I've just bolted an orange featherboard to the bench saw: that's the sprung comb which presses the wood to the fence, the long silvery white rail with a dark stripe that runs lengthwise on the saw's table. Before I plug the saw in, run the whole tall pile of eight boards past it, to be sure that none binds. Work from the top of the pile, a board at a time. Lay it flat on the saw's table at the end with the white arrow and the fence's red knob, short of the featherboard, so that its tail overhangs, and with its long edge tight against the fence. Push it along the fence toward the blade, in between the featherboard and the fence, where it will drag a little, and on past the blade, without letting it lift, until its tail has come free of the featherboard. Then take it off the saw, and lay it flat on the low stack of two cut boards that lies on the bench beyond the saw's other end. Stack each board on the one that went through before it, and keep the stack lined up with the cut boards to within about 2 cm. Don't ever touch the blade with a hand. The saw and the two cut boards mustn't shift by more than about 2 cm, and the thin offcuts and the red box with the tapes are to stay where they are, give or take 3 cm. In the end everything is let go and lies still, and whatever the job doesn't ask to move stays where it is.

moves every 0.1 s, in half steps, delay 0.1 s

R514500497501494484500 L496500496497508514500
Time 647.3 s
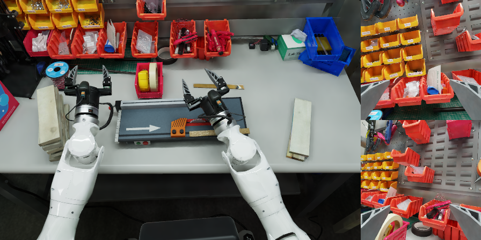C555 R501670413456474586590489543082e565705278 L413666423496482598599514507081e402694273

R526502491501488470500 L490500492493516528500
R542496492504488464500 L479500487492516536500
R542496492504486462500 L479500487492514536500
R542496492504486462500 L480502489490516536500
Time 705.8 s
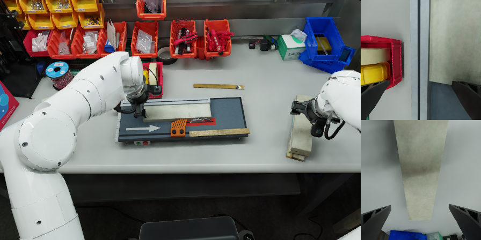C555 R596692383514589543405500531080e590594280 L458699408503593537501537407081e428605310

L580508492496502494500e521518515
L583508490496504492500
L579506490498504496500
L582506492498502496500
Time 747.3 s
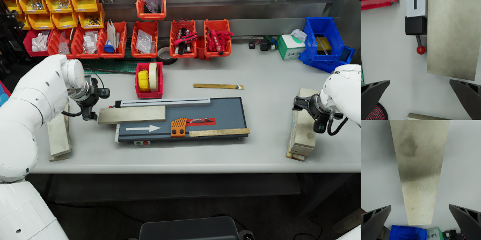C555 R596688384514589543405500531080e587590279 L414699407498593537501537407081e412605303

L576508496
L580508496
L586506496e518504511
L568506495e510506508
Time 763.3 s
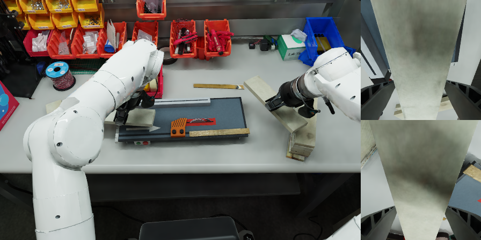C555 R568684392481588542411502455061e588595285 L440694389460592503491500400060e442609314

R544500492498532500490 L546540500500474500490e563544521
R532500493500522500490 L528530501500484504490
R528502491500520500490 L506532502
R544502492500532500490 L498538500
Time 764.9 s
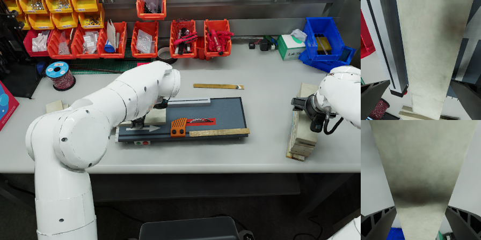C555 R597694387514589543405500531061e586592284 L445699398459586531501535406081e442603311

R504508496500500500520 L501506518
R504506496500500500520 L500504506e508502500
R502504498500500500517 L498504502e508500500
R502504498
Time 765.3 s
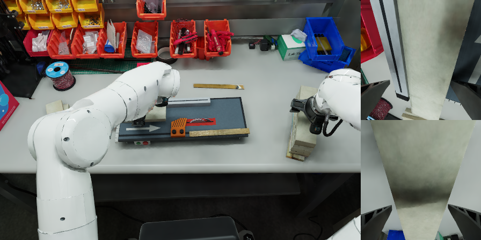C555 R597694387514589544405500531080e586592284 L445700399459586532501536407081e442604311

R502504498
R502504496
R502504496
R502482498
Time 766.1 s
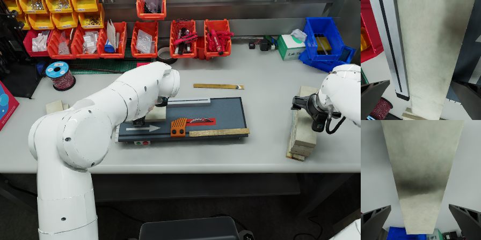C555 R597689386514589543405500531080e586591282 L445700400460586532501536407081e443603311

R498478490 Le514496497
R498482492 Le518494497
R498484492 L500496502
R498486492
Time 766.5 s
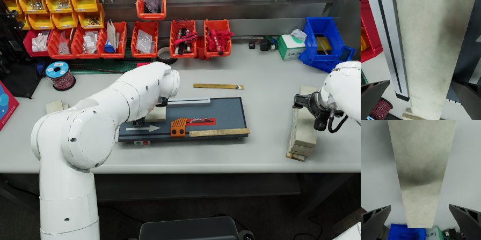C555 R596686385514589544405500531080e585589280 L445700400459586532500535406081e444603311

R498486492
R500486494
R500492498
R502496498
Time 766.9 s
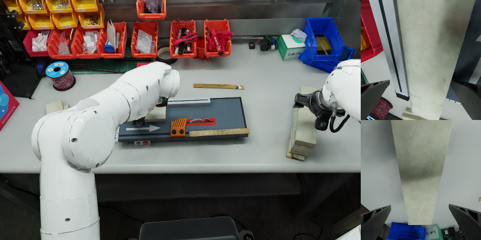C555 R596684384514589544405500531080e585588278 L445700400459585532501535407081e444603311

hold
hold
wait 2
L489498487
L477498475500502496500
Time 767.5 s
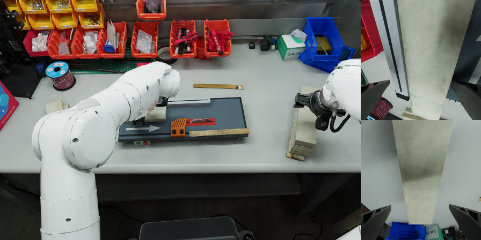C555 R596684384514589543405500531080e585588278 L445699399459585533500536407081e442602310

L449500476499504486500
L433508483497506478500
L434506489497504482500
L437508487497504482500
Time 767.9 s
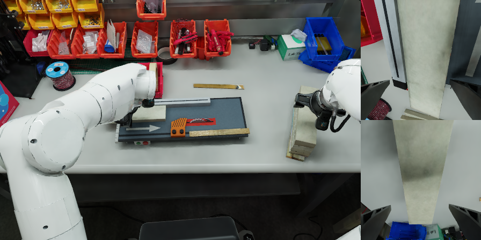C555 R596684384514589543405500531080e585588278 L434698398471589536500537407081e429598305

L432508489497506480500
L424506489497504480500
L429508487497504480500
L426508489497506478500
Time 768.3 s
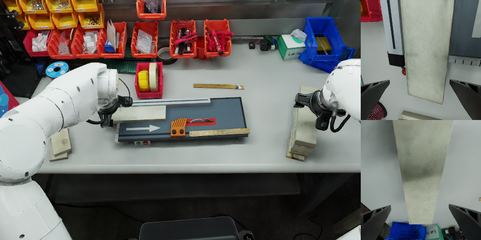C555 R596684384514589543405500531080e585588278 L420698398489592537499537407081e414599299

L430508491497504480500
L444508507497502486500
L459510526497502488500
L482514535496500494500e499540530
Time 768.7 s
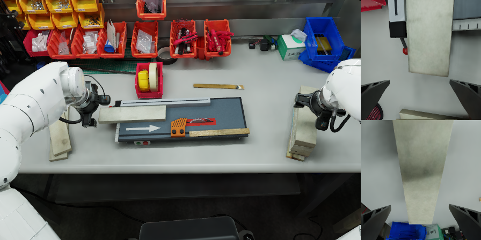C555 R596684384514589543405500531080e585588278 L411698401499593537500537407081e408602298

L506514536e512536535
L541512522
L558512505
L564512495
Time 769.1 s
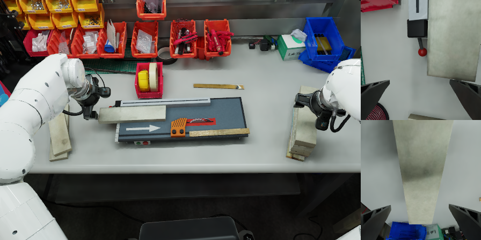C555 R596684384514589543405500531080e585588278 L415698407499593537501537407081e410607303

L566512491
L572512491496502498500
L576512492
L558512491
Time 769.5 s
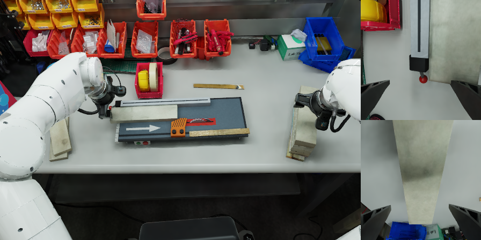C555 R596684384514589543405500531080e585588278 L427698408498593537501537407081e415605305

L567514489496504496500
L575514489496502494500
L573514489496502496500
L573514489496504496500
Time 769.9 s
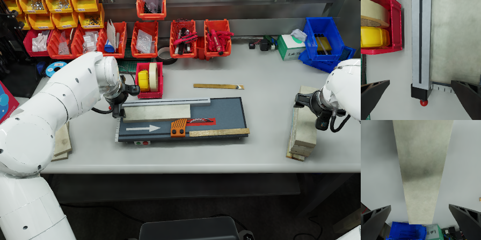C555 R596684384514589543405500531080e585588278 L439698408501593538501538407081e419605307

L577514490496504496500e515512515
L571512489496502496500e513514513
L575514487494502496500
L579512488496502496500
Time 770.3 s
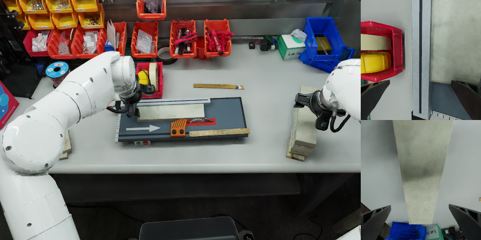C555 R596684384514589543405500531080e585588278 L452699408502593538502538407081e423606309

L571512487496504496500
L569512489496504496500
L575512489496502496500
L571512489496502496500
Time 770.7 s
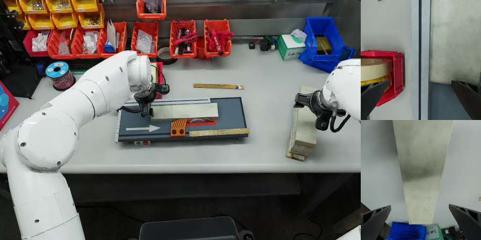C555 R596684384514589543405500531080e585588278 L465699408505593538501538407081e428607311

L569512489496502496500
L574512491
L571510489496504498500
L571510489496504496500e527522515
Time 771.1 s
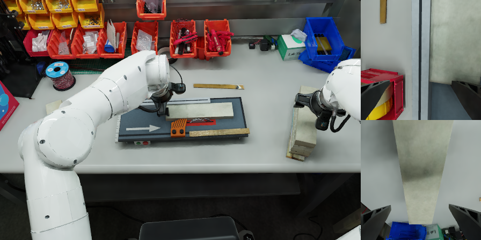C555 R596684384514589543405500531080e585588278 L478699408506592538501538407081e435609314

L573510489496502496500e529524515
L571512487494502496500
L571512487494502496500
L572512491
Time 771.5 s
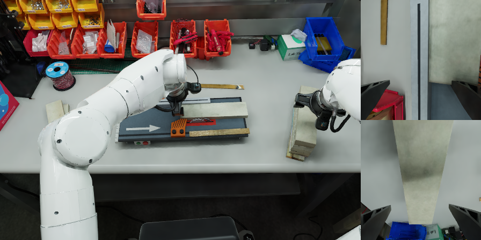C555 R596684384514589543405500531080e585588278 L490699408508592537501537407081e442612316

L561512489
L539510488
L520510493496500498500
L504498490
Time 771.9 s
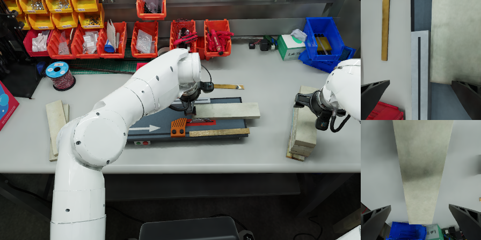C555 R596684384514589543405500531080e585588278 L499699408509592537501537407081e447613316

L482488489
L474458493
L474436493
L486456495
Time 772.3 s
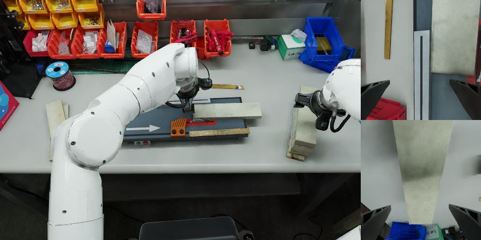C555 R596684384514589543405500531080e585588278 L496691407510593536500536407081e446611315

L490488498
L496508492
L496510492
L496508494
L496508494
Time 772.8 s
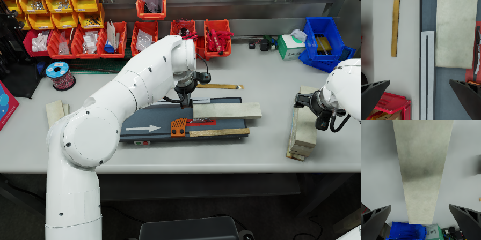C555 R596684384514589543405500531080e585588278 L495688407510593536501536407081e445609314

L496506496
L498506496
L500504498
hold
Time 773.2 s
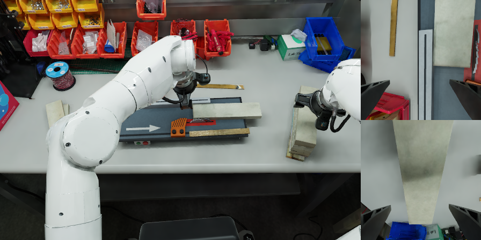C555 R596684384514589543405500531080e585588278 L495689407510593535501535406081e445609314

hold
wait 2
R480502505500484500500 L478502497502506504500
R459504510500468498500 L456502494502512508500
R453506512500466500500 L434498493500514510500
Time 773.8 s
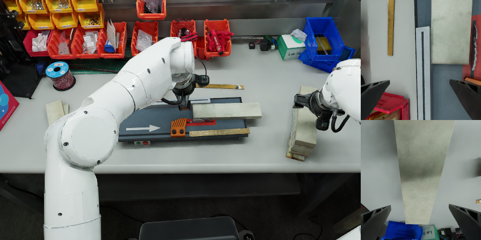C555 R592684385509589545401502517080e586589278 L490690406509593535494536407081e441607313

R455506510500468502500 L426496491500516510500
R466504508500476502500 L436496493500514508500
R468504509502476502500 L436496491500514508500
R463504510502472502500 L432496491502516510500
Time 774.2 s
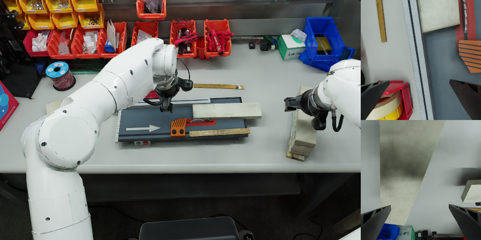C555 R585685386502589546400502499080e588591278 L478690404507594534482535408081e435605311

R468504509500476502500 L436496493500512510500
R467502511500476500500 L438498491500514510500
R465504510500472500500 L432498491502516510500e453496486
R468504509500474502500 L434496493500512508500e455498486
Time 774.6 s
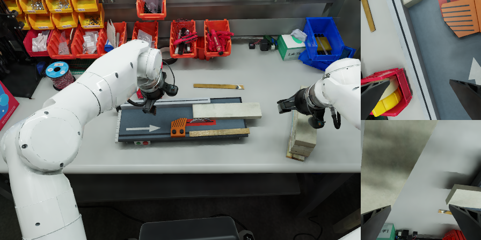C555 R578685388493589545402502479080e590593280 L464690403502594534469533411081e428602308

R470504509500476502500 L444496489498514506500
R466504508502472500500e491500518 L436496491502516508500
R468504509502476500500e489500516 L436498493502512508500
R472506507500476498500 L436498491500514508500
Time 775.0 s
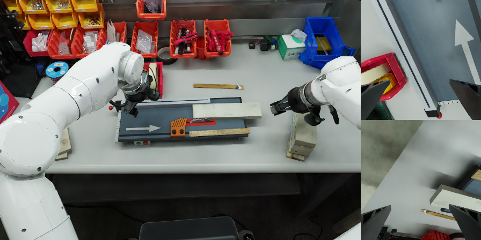C555 R572686389484589544408502462080e589594283 L452690401501594533458530415081e420602305

R465504510500472500500 L432498491500518510500
R470502509500474500500 L436498493500512510500
R472504509500474500500 L438500491500512508500
R465504510500472500500 L432500491502516510500e461504480
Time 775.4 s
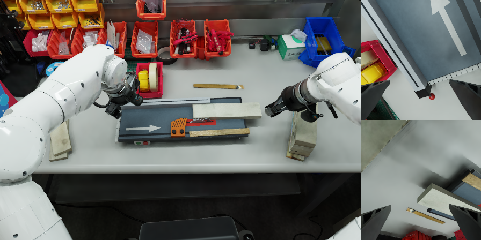C555 R565687391476589540417502444080e587595287 L440690399498594533446526420081e415601302

R469504511500476500500 L436500493502514508500
R470504509502476498500 L444502491500514506500
R466504508502472498500 L436502491500516508500
R468504509500474500500 L438502491500512508500
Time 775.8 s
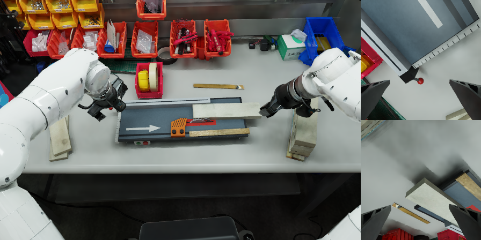C555 R559687392469588535429504429080e585597292 L426691398495594533435522427081e408602298

R469504511500474500500 L440504491502512508500
R468506509500472498500 L434504493502516510500
R470504509500476498500 L438506491500514508500
R470504509500474500500 L440506491500514508500
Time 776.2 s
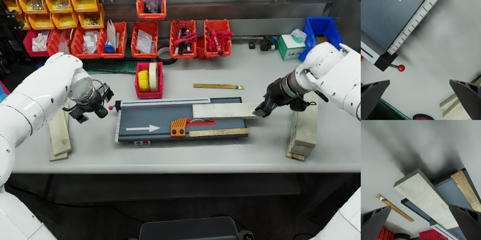C555 R552688394464589529443504418080e581599298 L413693396492594534426517435081e403603295

R466506508500470500500 L434506493500516508500
R470506509500476498500 L440506491500512506500e467518482
R470506509500476498500 L438506493502512508500e467518480
R466504508500472500500 L438510491502516508500
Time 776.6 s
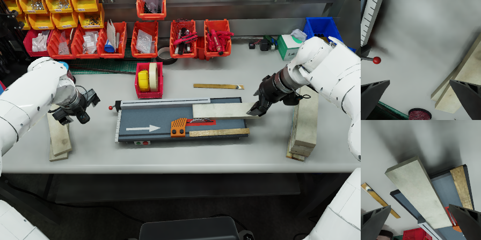C555 R546689395459589522461504408080e577602304 L400694395489593535418511444081e398605292

R470506509500474500500 L444512489500512506500
R472506509500474498500 L442510491500512506500
R472506509500476498500 L442508493500514508500
R474506509502478500500 L446508492500510506500
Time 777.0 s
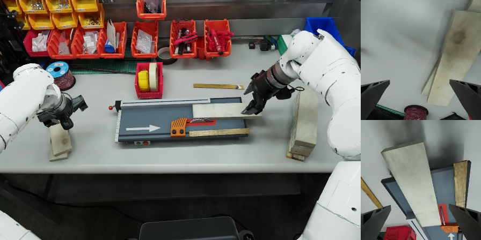C555 R539689396456589514479504402080e572606310 L388697393487592536412505453081e394607289

R482506505500484500500 L466506494500506504500
R484504505500488498500 L472506497500506502500
R484502505500486498500 L474506497500506502500
R486502503500488500500 L472506495500504502500
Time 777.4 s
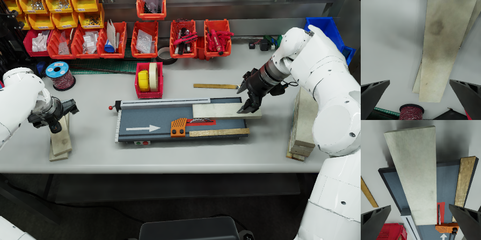C555 R536690397455589509490505401080e568610314 L381698392486592537409502458081e392609288

R490504504500490500500 L480504495500504502500
R490504502500492500500 L484504497500504502500
R490504504500492500500 L486504497
R490502502500492500500 L486504497500502500500
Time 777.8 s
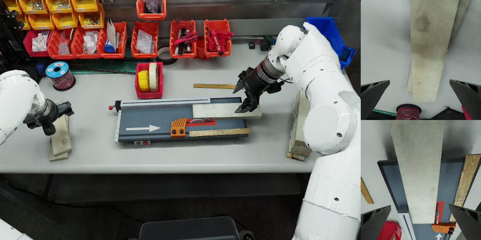C555 R534690398455589506496505400080e566613316 L378698392485592537408501461081e391610287

R490502502500492500500 L484504497500504502500
R492502500500494500500 L488504497
R496502502 L494502498
hold
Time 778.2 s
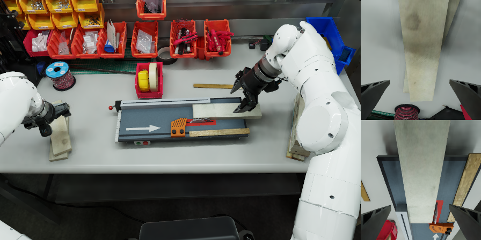C555 R532690398455589505499505400080e564615317 L376699391484591537407499463081e390611286

hold
hold
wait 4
R492516500 L498518506
R486534499 L493534512
